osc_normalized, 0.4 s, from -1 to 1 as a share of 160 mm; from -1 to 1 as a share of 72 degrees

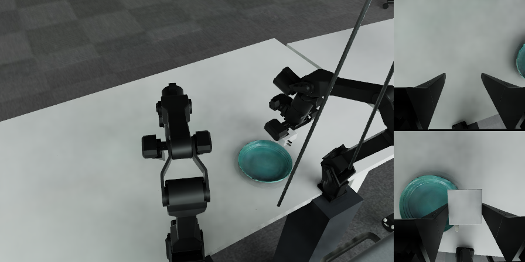R 205 -215 83, 23 3 -97, 13 -99 0, 54. L 252 147 118, 22 -9 -97, -38 -93 0, 70. Camera -359 420 871, 63 -35 -70, -48 -88 0

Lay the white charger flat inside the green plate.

[-0.090, 0.418, -0.173, 0.000, -0.003, 0.251, 0.01, 0.000, 0.000, 0.000, 0.000, 0.000, 0.000, -0.62]
